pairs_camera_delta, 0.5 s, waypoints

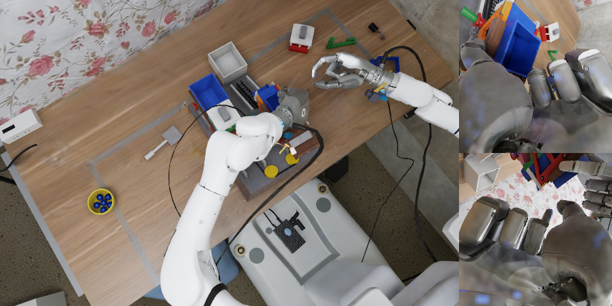R 235 -201 1022, -88 46 15, 42 88 -22, 12, tips -57 -150 233, -54 -168 233, -29 -143 139, -8 -143 134, 11 -149 126. L 133 -127 1037, -37 -40 84, 85 -51 13, 80, tips -76 123 221, -78 221 221, -33 153 124, -12 156 120, 8 161 112. Camera 1205, 0 -24 -97

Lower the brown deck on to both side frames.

R: position x=+0 y=+0 z=+0 grip=+2 thumb thumb_x=+0 thumb_y=+0 thumb_z=+0 index index_x=+0 index_y=+0 index_z=+0 | L: position x=-4 y=-6 z=+7 rotation rx=-0.4 ry=+0.0 rz=+0.1 grip=-42 thumb thumb_x=+0 thumb_y=+0 thumb_z=+0 index index_x=+0 index_y=+1 index_z=+0 middle middle_x=+0 middle_y=+0 middle_z=+0
